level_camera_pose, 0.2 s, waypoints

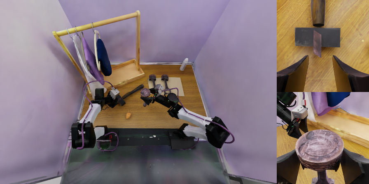R 44 726 390, -87 -8 48, 48 2 88, 71. L -195 896 410, 57 65 50, 65 0 -76, 48. Camera 976, 0 87 49, 100 0 0
R511682348413492548548502588071 L451724352557565550565500424048

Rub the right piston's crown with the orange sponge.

R511682348413493548548502588030 L457720345546574549576496435070
